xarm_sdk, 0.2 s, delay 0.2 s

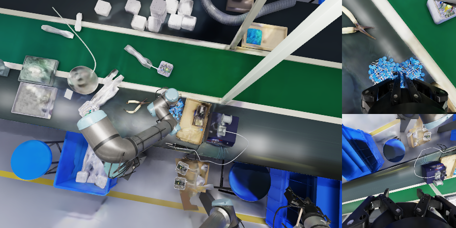R 374 -442 428, 48 1 -87, -1 100 1, 88. L 514 303 29, 0 0 -100, 95 -32 0, 10. Camera 271 163 1338, 14 9 -99, 50 -87 0
right.set_servo_cartesian([374.2, -441.8, 427.8, 179.7, 29.0, -179.7])
right.set_gripper_position(849)
left.set_servo_cartesian([513.6, 303.2, 29.3, 179.8, -0.3, 71.2])
left.set_gripper_position(101)

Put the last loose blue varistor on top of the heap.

right.set_gripper_position(850)
left.set_servo_cartesian([513.4, 303.5, 29.3, 179.9, -0.3, 71.2])
left.set_gripper_position(315)
